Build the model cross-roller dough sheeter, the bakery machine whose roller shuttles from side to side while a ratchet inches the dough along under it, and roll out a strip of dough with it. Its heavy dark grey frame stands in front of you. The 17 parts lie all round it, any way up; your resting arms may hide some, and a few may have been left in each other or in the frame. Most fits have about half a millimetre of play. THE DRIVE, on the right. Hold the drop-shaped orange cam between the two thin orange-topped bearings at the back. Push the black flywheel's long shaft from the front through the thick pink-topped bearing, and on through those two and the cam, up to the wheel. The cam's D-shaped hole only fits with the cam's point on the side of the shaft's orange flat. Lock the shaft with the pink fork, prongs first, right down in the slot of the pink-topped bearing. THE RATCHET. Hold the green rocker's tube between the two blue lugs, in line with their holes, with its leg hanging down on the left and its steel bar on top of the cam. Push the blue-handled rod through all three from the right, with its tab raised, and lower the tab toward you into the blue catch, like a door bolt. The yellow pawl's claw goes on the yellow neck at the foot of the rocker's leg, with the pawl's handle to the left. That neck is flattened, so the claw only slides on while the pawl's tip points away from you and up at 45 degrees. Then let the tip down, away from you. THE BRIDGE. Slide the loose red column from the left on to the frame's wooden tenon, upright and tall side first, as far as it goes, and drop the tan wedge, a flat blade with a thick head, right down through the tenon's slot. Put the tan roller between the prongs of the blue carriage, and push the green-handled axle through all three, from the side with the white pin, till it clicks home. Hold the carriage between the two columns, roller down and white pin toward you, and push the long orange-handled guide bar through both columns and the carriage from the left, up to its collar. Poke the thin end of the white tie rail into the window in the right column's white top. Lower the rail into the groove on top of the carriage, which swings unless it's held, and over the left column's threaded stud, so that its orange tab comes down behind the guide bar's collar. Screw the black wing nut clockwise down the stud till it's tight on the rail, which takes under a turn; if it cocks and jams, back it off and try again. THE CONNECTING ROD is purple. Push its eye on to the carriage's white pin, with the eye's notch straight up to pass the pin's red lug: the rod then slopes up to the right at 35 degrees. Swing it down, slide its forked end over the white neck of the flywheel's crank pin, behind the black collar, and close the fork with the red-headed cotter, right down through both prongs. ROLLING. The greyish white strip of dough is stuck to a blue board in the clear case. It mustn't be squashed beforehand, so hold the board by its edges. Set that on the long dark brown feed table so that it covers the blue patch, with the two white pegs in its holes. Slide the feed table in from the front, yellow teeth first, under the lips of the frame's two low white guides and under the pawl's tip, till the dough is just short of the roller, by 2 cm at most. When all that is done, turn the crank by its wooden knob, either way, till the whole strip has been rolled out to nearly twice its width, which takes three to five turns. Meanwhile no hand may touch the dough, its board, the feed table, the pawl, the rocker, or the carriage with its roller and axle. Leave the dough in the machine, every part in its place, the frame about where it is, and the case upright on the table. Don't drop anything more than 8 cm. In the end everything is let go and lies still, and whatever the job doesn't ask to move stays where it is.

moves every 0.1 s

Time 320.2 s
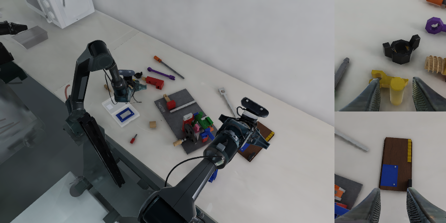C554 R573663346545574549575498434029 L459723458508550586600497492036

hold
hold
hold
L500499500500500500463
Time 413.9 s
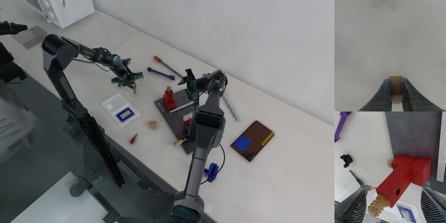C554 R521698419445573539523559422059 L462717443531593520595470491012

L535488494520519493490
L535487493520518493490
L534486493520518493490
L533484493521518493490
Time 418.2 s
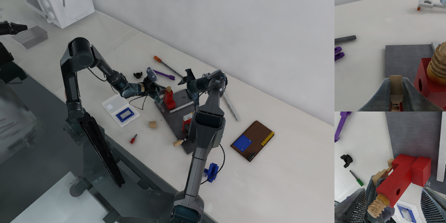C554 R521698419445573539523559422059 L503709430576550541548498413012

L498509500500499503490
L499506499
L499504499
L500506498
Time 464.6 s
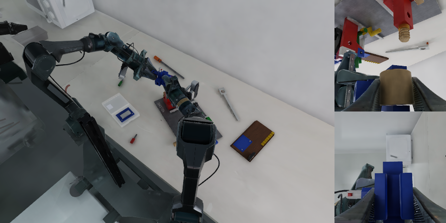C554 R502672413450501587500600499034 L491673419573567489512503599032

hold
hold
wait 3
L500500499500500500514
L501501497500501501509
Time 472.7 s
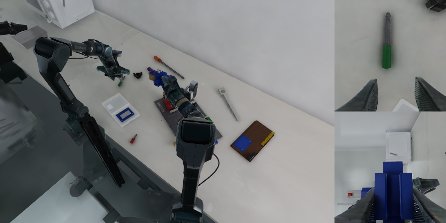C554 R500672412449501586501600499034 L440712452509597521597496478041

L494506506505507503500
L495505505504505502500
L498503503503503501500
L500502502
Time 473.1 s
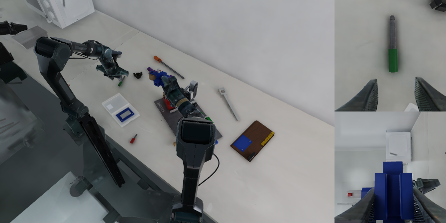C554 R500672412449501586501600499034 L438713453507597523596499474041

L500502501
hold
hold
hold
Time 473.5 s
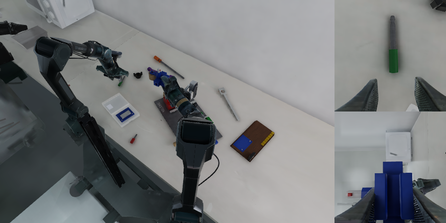C554 R500672412449501586501600499034 L438713453507597524596499473041

hold
hold
hold
L501509503500500500492
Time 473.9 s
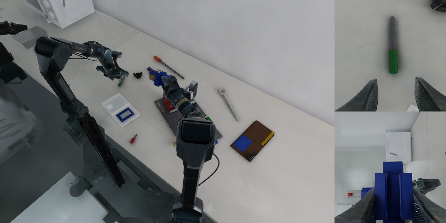C554 R500672412449501586501600499034 L438714453508597524596499473039

L502518507500499500492
L502516506
L501515506
L501515506
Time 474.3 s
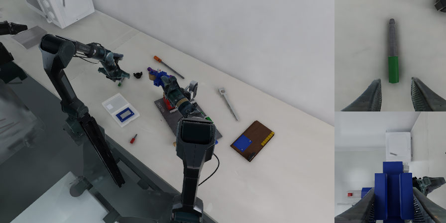C554 R500672412449501586501600499034 L439719455507597524596500472033

L501515506500498499500
L501514505
L500511504
L501510503
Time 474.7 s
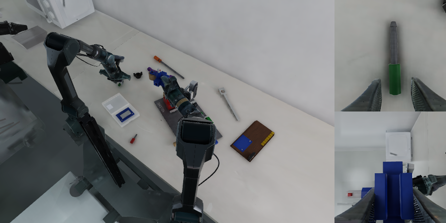C554 R500672412449501586501600499034 L439723457508597524596499473033

L500509502
L501509502
L500509502
L500507502
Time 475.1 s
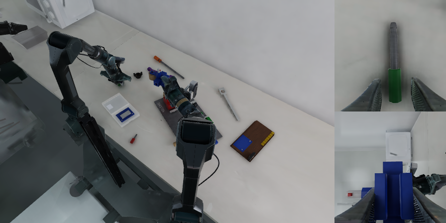C554 R500672412449501586501600499034 L440726457508597524596499473033

L500504501
hold
hold
hold
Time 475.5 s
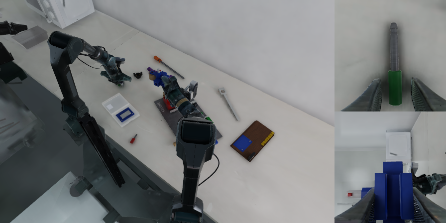C554 R500672412449501586501600499034 L440727457508597524596499473033

L499501500500499500466
L500500500500499500466
L500500500500499500482
L500500500500499500488
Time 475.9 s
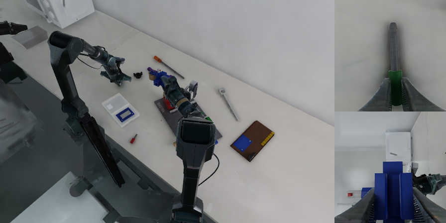C554 R500672412449501586501600499034 L440727458508597524597499474012

L500500500500500500488
L500500500500500500488
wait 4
L499489500
L499479500
L502472498501505502490
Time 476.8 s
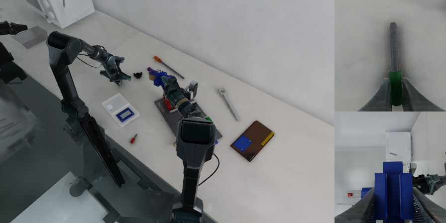C554 R500672412449501586501600499034 L439724457507597524597499474012

L506469499503510504490
L508471497504516507490
L510473496505521509490
L510476495505523511490
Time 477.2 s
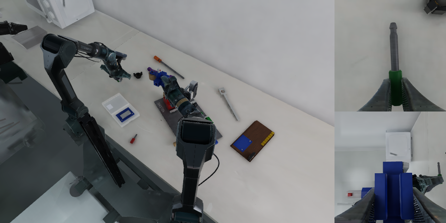C554 R500672412449501586501600499034 L441716456504596526591507459012

L510478495506524511490
L510478495506523512490
L510478495507523511490
L509477496507523512490
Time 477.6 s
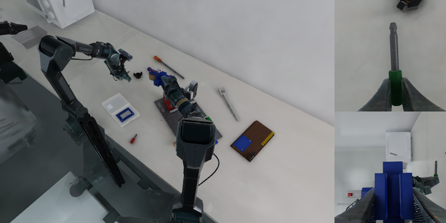C554 R500672412449501586501600499034 L444711454500595531576520438012

L509477496508523512490
L509477496508522512490
L509477496508522511490
L509476497509522511490
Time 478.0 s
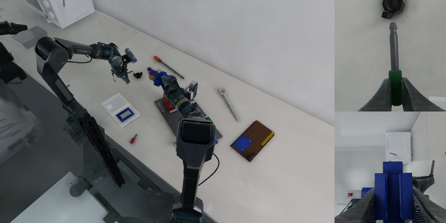C554 R500672412449501586501600499034 L447706453497592539555534423012

L509475497509522511490
L510475497509522512490
L510475497510521512490
L510474497510521512490
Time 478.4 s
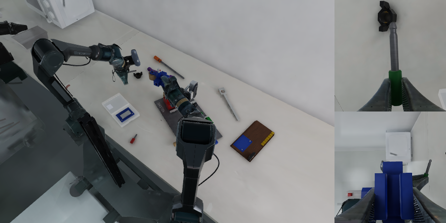C554 R500672412449501586501600499034 L450700452497588548529546416012

L510473497510521512490
L511473497510521511490
L511472496511520511490
L511472496511520511490
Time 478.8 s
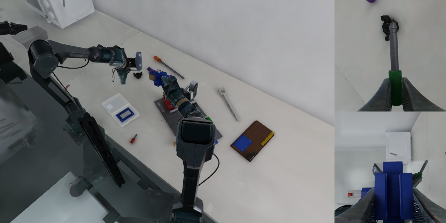C554 R500672412449501586501600499034 L454693450499582557502557418012

L512472496512520511490
L512471495512520511490
L512471495512520511490
L512470494512520511490
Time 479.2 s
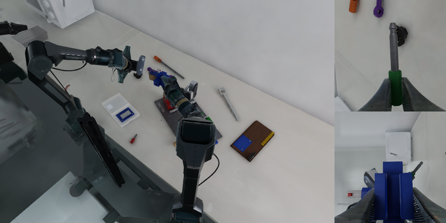C554 R500672412449501586501600499034 L458686448504576565476564427012

L513470494512520511490
L513470493512519511490
L513470493513519510490
L513470492513519510490
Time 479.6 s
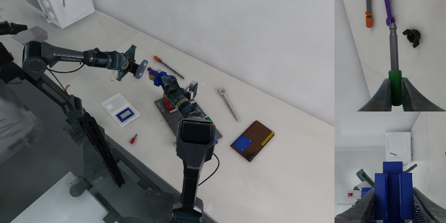C554 R500672412449501586501600499034 L463679445511568572452567443012

L513470492513519510490
L513470491513519511490
L513470490514519511490
L513469490514519510490
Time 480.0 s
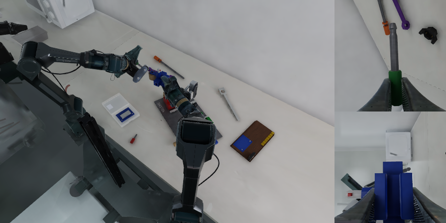C554 R500672412449501586501600499034 L468672442521561577433566466012

L512469490514518510490
L512470489514518510490
L512470488514518510490
L512470488515517510490
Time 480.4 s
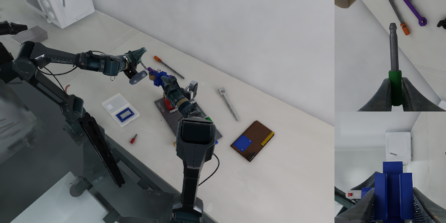C554 R500672412449501586501600499034 L473665438531554578420560491012

L512470488515517510490
L512470487516517510490
L512471487516517510490
L512471486516517510490
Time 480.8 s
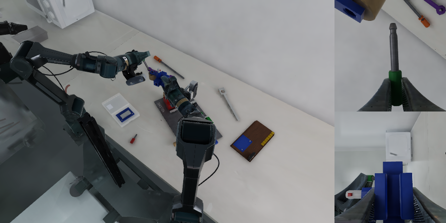C554 R500672412449501586501600499034 L478659433542546578414549517012

L511471486516516510490
L511471485517516509490
L511472485517516509490
L511472485518516508490
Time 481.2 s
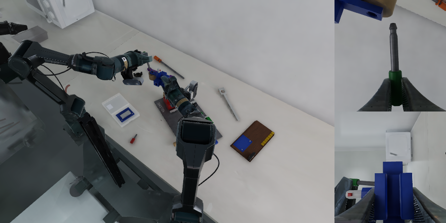C554 R500672412449501586501600499034 L483653428552539576415533541012

L511473484518516508490
L512474482518516508490
L513476481518516508490
L512482482517515507490
